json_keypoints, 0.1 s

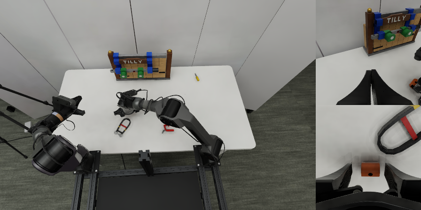R 275 98 33, 23 5 -97, -27 96 -2, 59. L 266 319 229, 86 -39 -34, -41 -91 0, 0. Camera -171 -48 936, 47 -2 -88, -5 -100 0
{"right": {"points": [247.4, 92.6, 150.1, 285.7, 60.4, 34.1, 264.1, 136.6, 32.8]}, "left": {"points": [163.0, 365.4, 270.0, 261.8, 309.7, 229.5, 270.0, 328.0, 229.4]}}

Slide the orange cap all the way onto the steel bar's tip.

{"right": {"points": [256.3, 93.7, 134.9, 296.5, 64.6, 18.7, 275.6, 140.6, 19.2]}}
